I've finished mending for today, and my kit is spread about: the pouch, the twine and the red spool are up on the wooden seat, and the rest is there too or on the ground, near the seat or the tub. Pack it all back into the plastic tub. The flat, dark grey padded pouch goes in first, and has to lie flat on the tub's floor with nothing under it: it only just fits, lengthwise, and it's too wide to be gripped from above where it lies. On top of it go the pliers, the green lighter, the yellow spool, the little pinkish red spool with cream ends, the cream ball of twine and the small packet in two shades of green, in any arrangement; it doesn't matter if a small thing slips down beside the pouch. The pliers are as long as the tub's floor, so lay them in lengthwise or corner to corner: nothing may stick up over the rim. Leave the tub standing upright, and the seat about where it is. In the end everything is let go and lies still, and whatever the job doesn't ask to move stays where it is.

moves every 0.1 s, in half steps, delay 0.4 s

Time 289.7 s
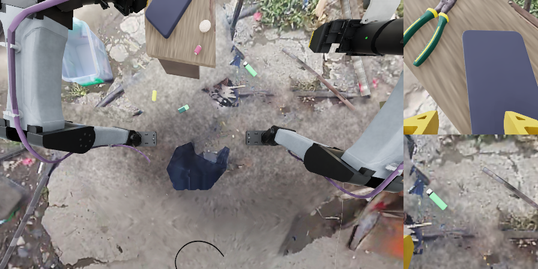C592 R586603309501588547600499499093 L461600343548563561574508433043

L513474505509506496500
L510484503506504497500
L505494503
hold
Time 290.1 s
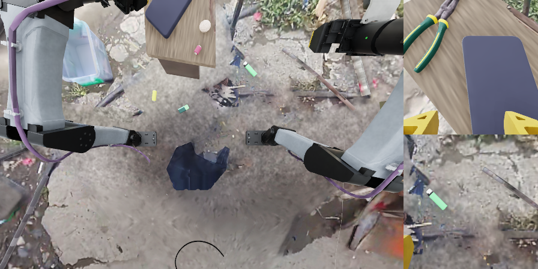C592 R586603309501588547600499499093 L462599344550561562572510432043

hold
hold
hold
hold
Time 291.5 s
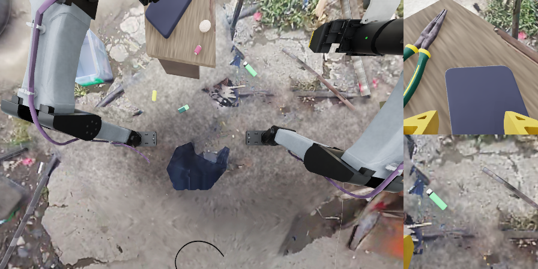C592 R586603309501588547600499499093 L476602353556558559567510427043

L545526562499488497500
L524536543489488503500
L508548527481488510500
L492558509474490513500
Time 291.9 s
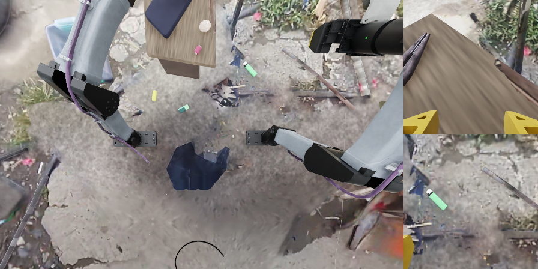C592 R586603309501588547600499499093 L493610366558555560567510426043

L486566497469490515500
L484562488472490514500
L482552487477490512500
L482544487481492510500
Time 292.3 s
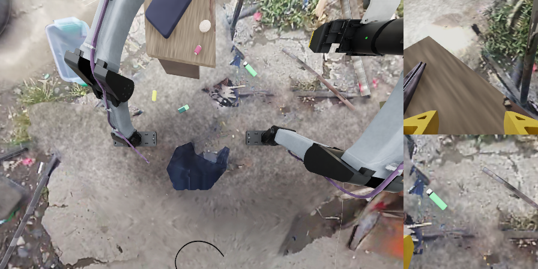C592 R586603309501588547600499499093 L500611375558553561567510427043

L484536491484492507500
L476532486486488508500
L462534481484482507500
L454532476484480507500
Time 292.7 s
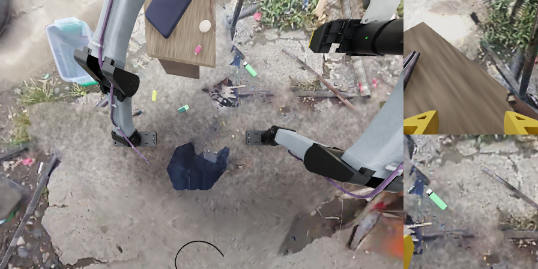C592 R586603309501588547600499499093 L500615375556559558568508427043

L448502473493478505500
L443502470490476506500
L441502471490474506500
L441504471490470506500
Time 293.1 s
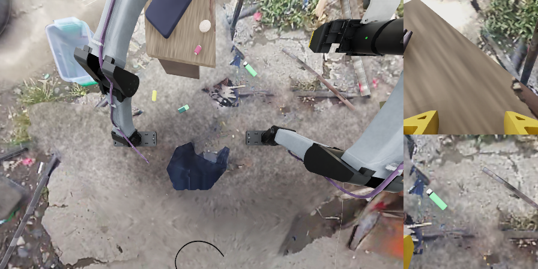C592 R586603309501588547600499499093 L498620374553563557570505428043

L439502470493470505500
L440502468491468504500
L437502469491468504500
L440502468491466504500
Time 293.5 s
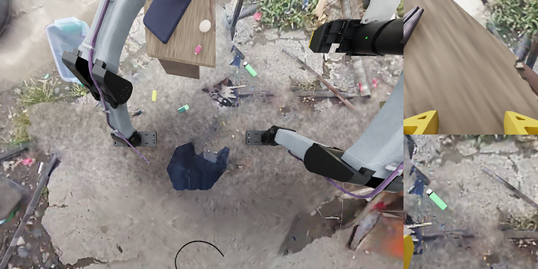C592 R586603309501588547600499499093 L494620370548565559575504434043

L439502466491466504500
L440502464491466504500
L439502461489466503500
L440502459489466503500
